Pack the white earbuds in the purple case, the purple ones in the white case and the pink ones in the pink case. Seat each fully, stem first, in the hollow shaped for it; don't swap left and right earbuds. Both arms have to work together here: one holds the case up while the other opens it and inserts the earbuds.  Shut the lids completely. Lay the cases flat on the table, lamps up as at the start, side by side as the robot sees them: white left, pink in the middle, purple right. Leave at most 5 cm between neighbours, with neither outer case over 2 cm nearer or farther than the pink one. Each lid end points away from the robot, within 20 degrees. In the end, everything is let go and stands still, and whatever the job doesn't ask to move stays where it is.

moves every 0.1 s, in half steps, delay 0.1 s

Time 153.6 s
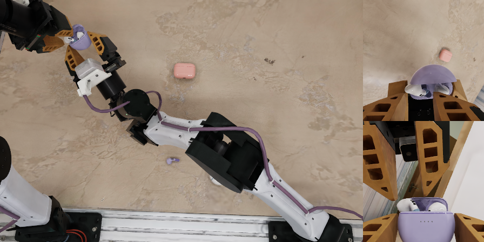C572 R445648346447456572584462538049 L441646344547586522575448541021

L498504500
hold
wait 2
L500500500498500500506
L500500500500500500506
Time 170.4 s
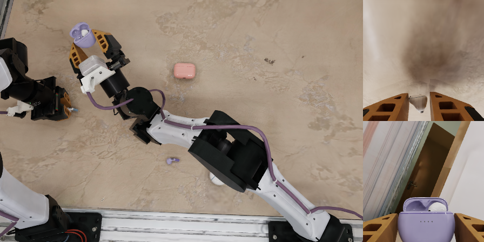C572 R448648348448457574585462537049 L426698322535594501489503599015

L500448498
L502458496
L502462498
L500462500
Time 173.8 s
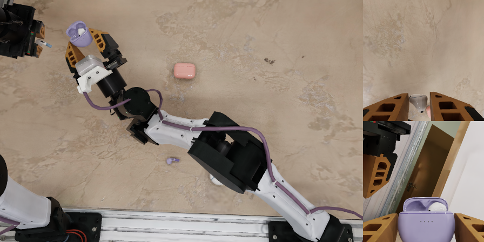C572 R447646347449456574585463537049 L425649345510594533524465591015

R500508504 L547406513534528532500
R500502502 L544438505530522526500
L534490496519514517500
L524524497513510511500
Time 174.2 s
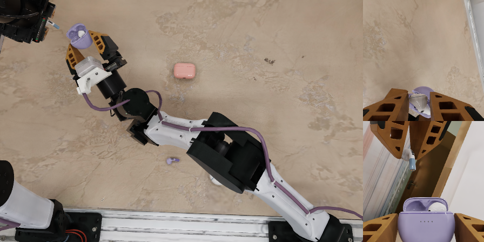C572 R446648347448457574585462537049 L434637346504590544542458581015

L514534501508506508500
L513522511510504505500
L509500518516502505500
L503488518518502503500
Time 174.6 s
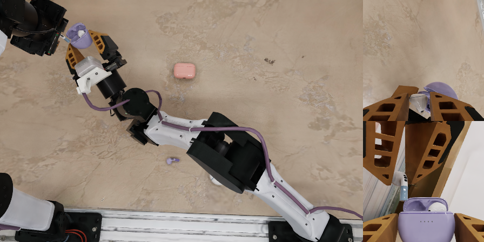C572 R446648347448457574585462537049 L437644344502591541545463581015

L501482514518500503500
L499480512516500501500
L499480512516500501500
L501482510514500501500
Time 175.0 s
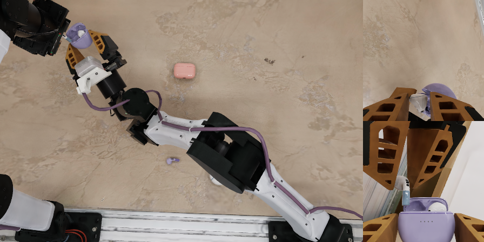C572 R446648347448457574585462537049 L437644344502591542546462580015

L501484510512500501500
L501488510510500501500
L500496508
L500502504
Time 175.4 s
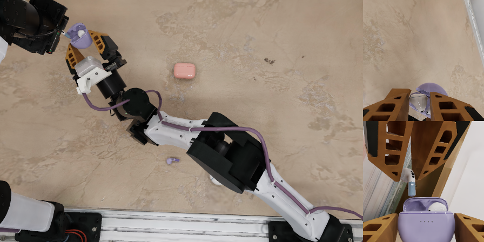C572 R446648347448457574585462537049 L437642345501588547546458578015

hold
hold
hold
hold
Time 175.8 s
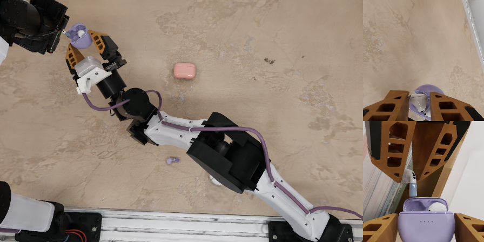C572 R446648347448457574585462537049 L437642346501588548546457578015

L506500502
L510498505
L510502505
L508508504
L506512502
L506518502
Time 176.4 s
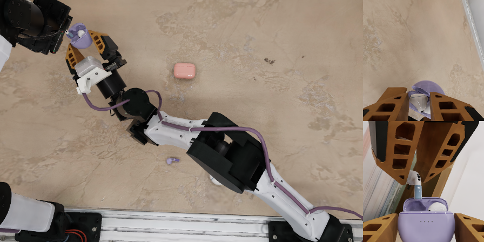C572 R446648347448457574585462537049 L439642346501588548547457577015

L504514500
L502504502
L500496502
hold
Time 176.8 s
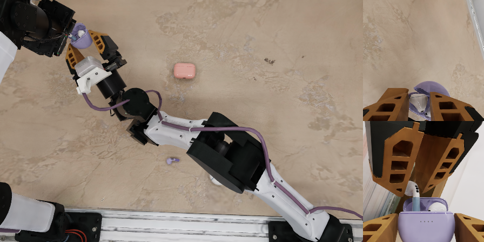C572 R446648347448457574585462537049 L440645346501588547547458578015

hold
hold
L502500500
L502504502
L506506500
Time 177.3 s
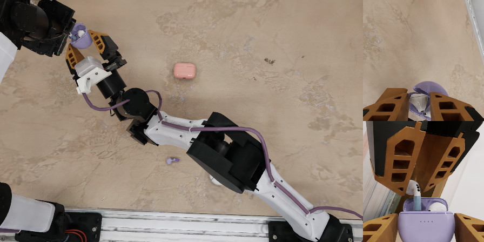C572 R446648347448457574585462537049 L440644346501588548546457578015

L508508500
L510504497
L512502499
L510502499
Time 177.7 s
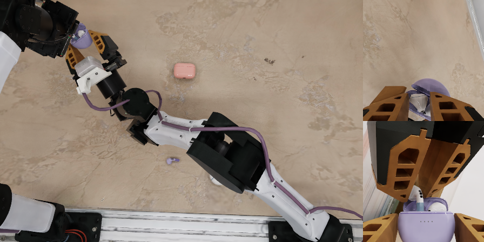C572 R446648347448457574585462537049 L441645346501588548547458578015

L510504499
L510510497
L508514498
L506510498
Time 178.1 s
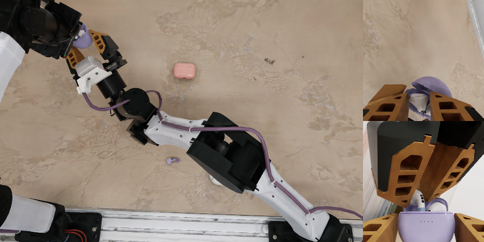C572 R446648347449457574585462537049 L442646346500588548546458578015

L504506498
L504502498
L504502498
L502502498
L502502498
L502502498
L502502498
L502502498
L502502498
L502502498
L502502498
L502502498
L502502498
L502502498
L502502498
L502502498
L502502498
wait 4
L500502498498502500514
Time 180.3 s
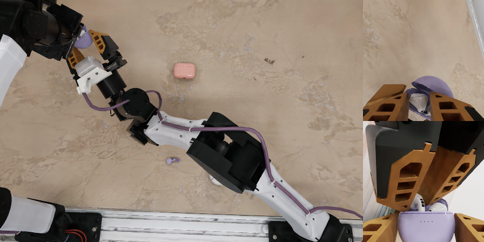C572 R446648347449457574585462537049 L443647346500588548546457578015

L500502498498502500506
hold
hold
hold
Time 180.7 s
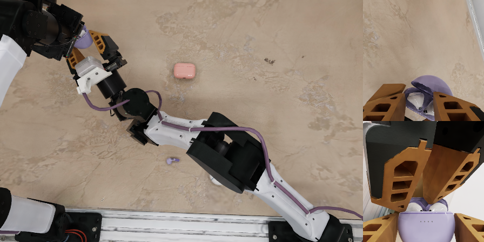C572 R446648347449457574585462537049 L443647346500587548546457578021

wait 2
L500504494
L500506492496502500500
L495496488
L493486484
R500496496500494502500 L489478479494502500500
R496492492500492504500 L489470475492502500500
R511510475494482498500 L491448475496506498500
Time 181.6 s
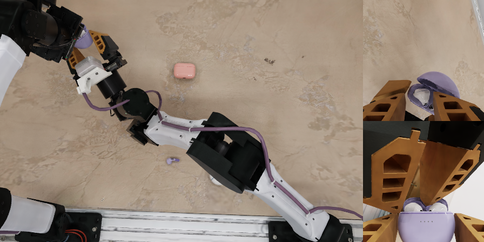C572 R446648347449457574585462537049 L443647343501589545547460578021

R526528460488472493500 L489432479498508496500
R547544441479464487500 L499444478491518486500
R558520431479458491500 L511466477483526477500
R576496429480458497500 L533522474466538464500
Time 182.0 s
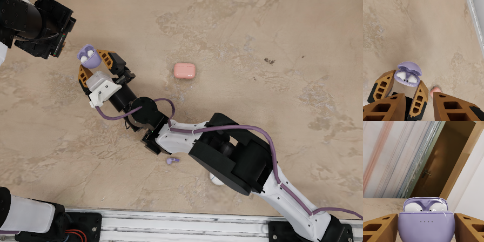C572 R449663341436473572575457551049 L443637340508589545549458576021

R586492429478458497500 L551566473453548455500
R583494439480466499500 L558596471449548447495
R571498446482472499500 L560604468450544441495
R540484462490480505500 L553600473459534446494
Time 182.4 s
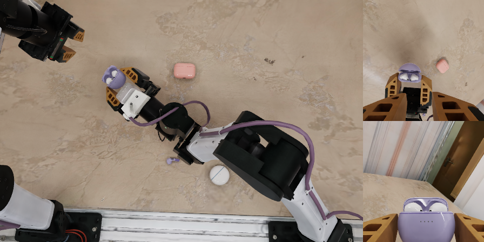C572 R462670332423490563561459568049 L448645336534591522555461574018

R521470475496486508500 L545592483465524454494
R509458483501492512500 L538576492476516467494
R509456489503494512500 L530566498483510477495
R512456491503496512500 L518544507493506486495
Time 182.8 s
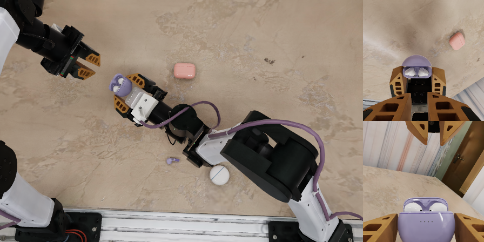C572 R465673329420494559557462573049 L454657331552585501557465574011

R512456491503496510500 L511528511497504490495
R512460495505498510500 L507518514500502494500
R508472498502500508500 L503516514
R506492500 L503518512
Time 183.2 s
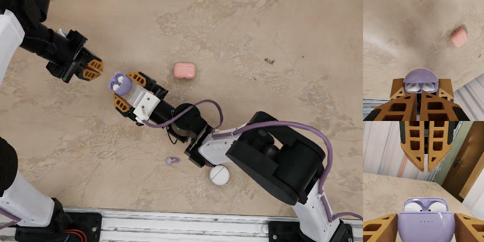C572 R466667328419489558557463573049 L456661331556583498557464574000

R502508500 L501518512
R502510500 L503516510
R500506500 L500510506
R500506500
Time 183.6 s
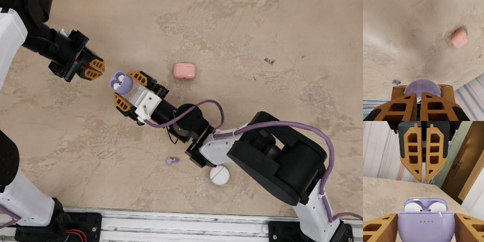C572 R466667328419488558557464573049 L456662332557582497556464574000

R500506502
R500504500
R500504500
R500504502
R500504500
R500504500
R500504500
R498504500
R498504500
hold
R498504500
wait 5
L507518510500500496500
L511536521500500492500
L521546523502500492500
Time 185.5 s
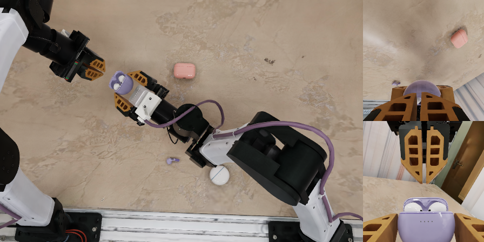C572 R466667328419489558557464574049 L457664332557582496556464574000

L527544520504500494500
L533536510504500496500
L536532506504500498500
L530520504
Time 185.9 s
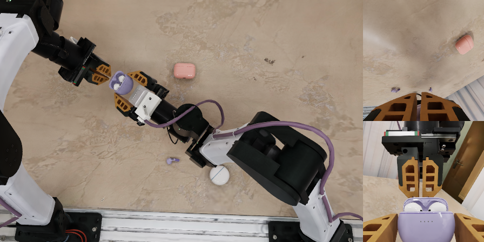C572 R466667328419489558557464574049 L459672333559581495556464575000

L520508507
L516492503
L518486493500498498500
L517478487
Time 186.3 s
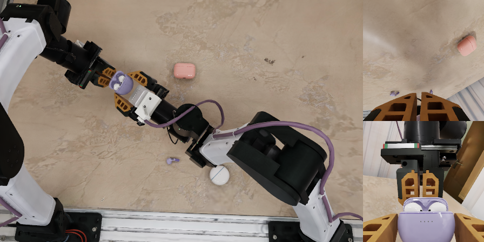C572 R466667328419489558557464574049 L461675333559581494556464575000

L515468487
L513460485
L513454483
L513446479
L513440477
L515434475
L516430471
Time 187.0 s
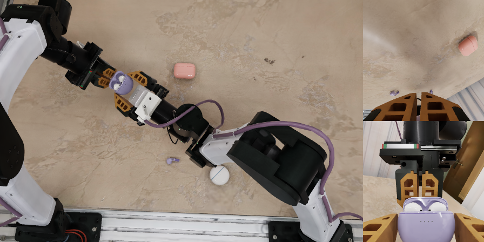C572 R466667328419489558557464574049 L461675333559581494556465575000

L522432469
L526436466502500496500
L528442464
L526450468
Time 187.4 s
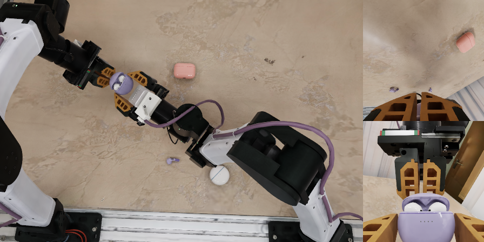C572 R466667328419489558557464574049 L461671331558581496555464575000

L520458473
L513464479
L509466481
L509466481
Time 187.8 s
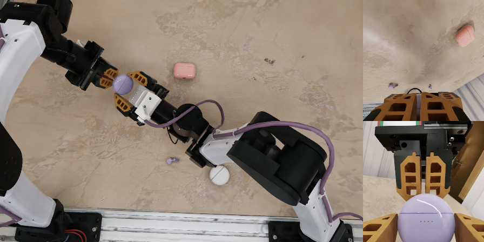C572 R466667328419489558557464574049 L463670330559581495556464574000

L509466481
L509468481
R500506500 L509474483
R500512502 L509482483
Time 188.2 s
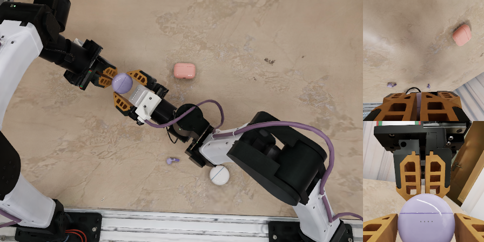C572 R466665328419486557558464573049 L463667330559581498555462575000

R500514502498500494500 L511490485
R500516502496502494500 L511492487496504498500
R500516502496502494500 L511492487496504498500
R500516502496502494500 L488482493492502498500
R502516504496502494500 L464472498490500499500
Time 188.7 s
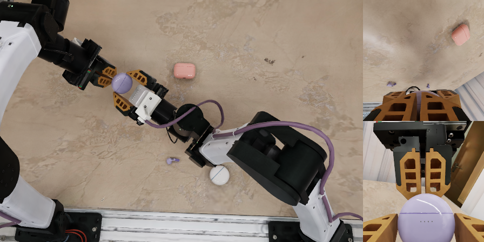C572 R466665328419486557558464573049 L462666330558581498555462575000

R502522506494502494500 L480466499482500497500
R502524506492504494500 L504478504476502497500
R535522510484508495500 L554500495468508498500
R567526516474516494500 L593518483458512500500
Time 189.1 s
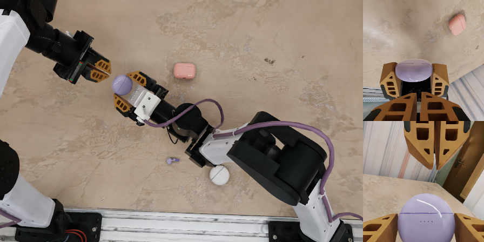C572 R466668328418491557556464574049 L462656328560580493554466577000

R611530522461524492500 L620524469456516501500
R642514528458532494500 L625522473458514500500
R654496531456538499500 L597524488466508502500
R656500529454540501500 L576528498470504504500
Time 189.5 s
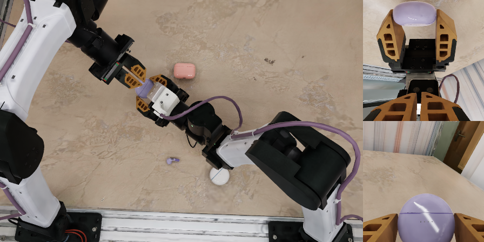C572 R481677331425510565561473574049 L483655321560575472563477574000

R656518525450544501500 L536532504476500507500
R657536521446548499500 L508532504479496509500
R647544519442554499500 L490532503480496509500
R639542518442558499500 L486532503482496509500
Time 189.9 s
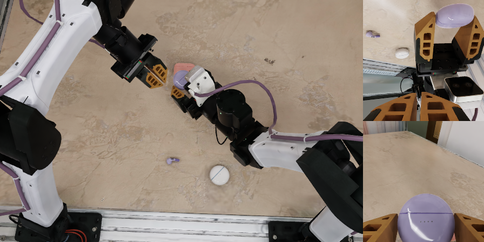C572 R505678336441528576576488564049 L492655321560573468565479573000

R621540519444560499500 L486532505482496509500
R607540520446562499500 L486534505485496511500
R582526529452566499500 L488530501484498509500
R566512534458568498500 L488520497488498509500
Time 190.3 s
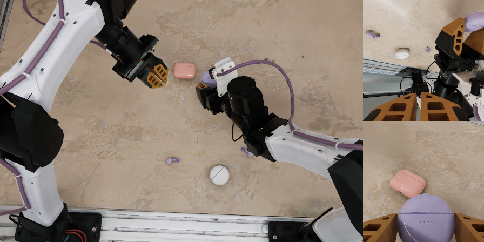C572 R521685340464552577591501542049 L492657321559573466565482574000

R544510539468570496500 L488508495492498506500
R532528540471568490500 L487500491494500506500
R520554535475560487500 L489500491494500506500
R510560529481548489500 L491500488494500506500
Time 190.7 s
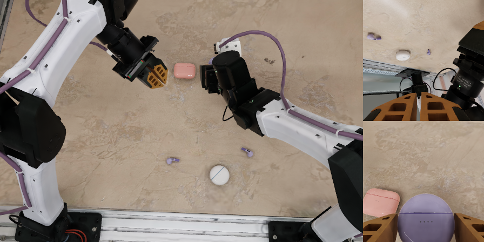C572 R525684349488563576599504512049 L491659322559573465564483575000

R511564513490534493500 L491502486492500506500
R514564503494524494500 L491502486492500504500
R516556495498516494500 L491502486492500504500
R512548495500510496500 L493500486492500504500
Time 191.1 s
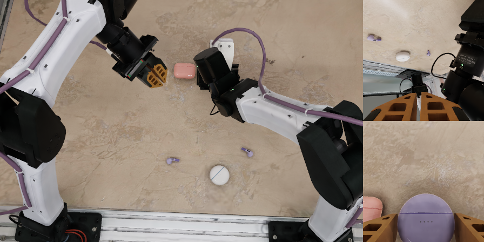C572 R526695352502570571600500498049 L491659323559573466565483575000

R508536496502508498500 L493500484492500504500
R506530496504506500500 L495500484492500502500
R506522496506506500500 L495500484492500502500
R506516496506506498500 L495500484492500502500
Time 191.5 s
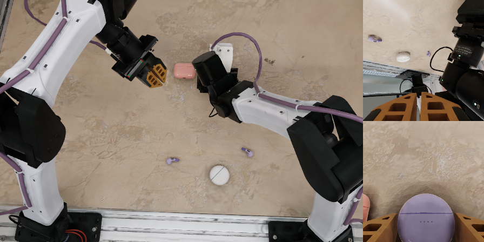C572 R526700351503572570600499496049 L491659323558574466565483575000

R506512496506506498500 L495500484492500502500
R506510496504506500500 L495500484492500502500
R506510496504504500500 L495500484492500502500
R504512496504504500500 L495498486492500502500
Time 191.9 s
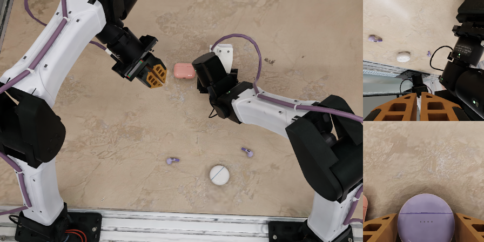C572 R526700351504571570600499496049 L491659323558574466565484575000

R504510496 L495496488494500502500
R502508496 L495496488494500502500
R502506498 L495496488494500502500
R504506498 L495496488494500502500
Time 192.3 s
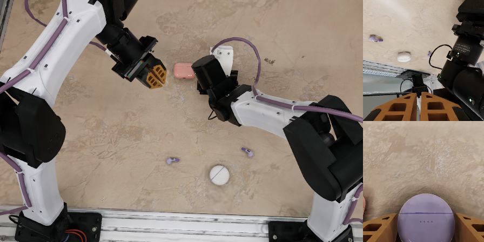C572 R527701351505570572600499494049 L491659322558574465565484575000

R504506498 L495496488494500502500
R504506496 L495496488494500502500
R504506496 L495496488494500502500
R502506496 L495496488494500502500
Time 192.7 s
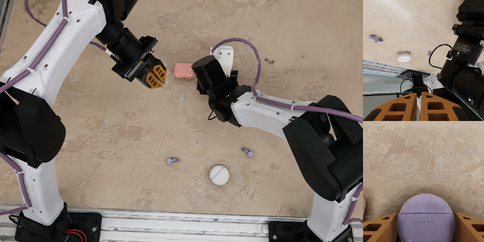C572 R527701351505569572600499494049 L491659322558574465565484575000

R502506496 L495496488494500502500
R502506496 L495496488494500502500
R502504496 L495496488494500502500
R502504496 L495496488494500502500
R502504496 L495496488494500502500
R502504496 L495496488494500502500
R502504496 L495496488494500502500
R502504496 L495496488494500502500
R502504496 L495496488494500502500
R502504496 L495496488494500502500
R502504496 L495496488494500502500
R502504496498500498521 L495496488494500502500
R502504496498500498521 L495496488494500502500
R500502498500500500513 L495496488494500502500
L495496488494500502500
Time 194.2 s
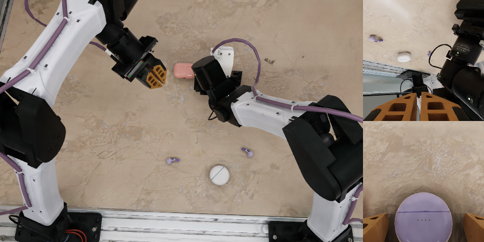C572 R527701351506569572600499493068 L491659322558574465565484575000

L495496488494500502500
L495496488494500502500
L495496488494500502500
R498502498 L495496488494500502500
R502502498498498500500 L495496488494500502500
R506504496 L495496488494500502500
R506498494496500498500 L495496488494500502500
R507492490 L495496488494500502500
R507480486 L495496488494500502500
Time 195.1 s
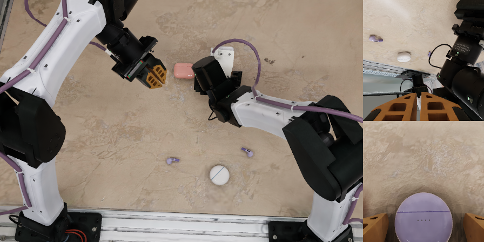C572 R527701351506569572600499493069 L491659322558574465565484575000

R507468482 L495496488494500502500
R507450478 L495496488494500502500
R503432478 L495496488494500502500
R499418482 L495496488494500502500
